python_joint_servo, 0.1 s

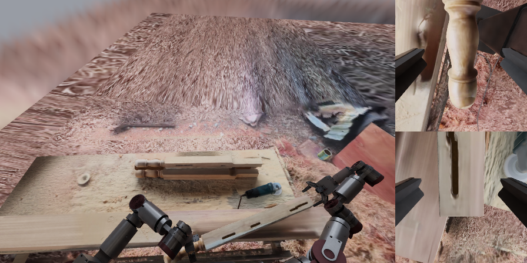R joints 165 -26 -53 -22 -14 125 -160, 377 -692 177, -7 32 -94, 96 28 2, 82. L joints -3 109 -19 -96 -90 104 -57, 155 54 191, 2 -3 -100, -96 -29 -1, 83. Camera -42 32 1254, 69 -4 -72, -5 -100 1
right.servo_j([2.881, -0.450, -0.919, -0.378, -0.248, 2.185, -2.793])
right.gripper.move(0.082)
left.servo_j([-0.049, 1.899, -0.338, -1.670, -1.566, 1.815, -0.994])
left.gripper.move(0.083)

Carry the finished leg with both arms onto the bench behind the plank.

right.servo_j([2.888, -0.454, -0.928, -0.379, -0.245, 2.190, -2.785])
left.servo_j([-0.050, 1.900, -0.338, -1.669, -1.566, 1.815, -0.994])
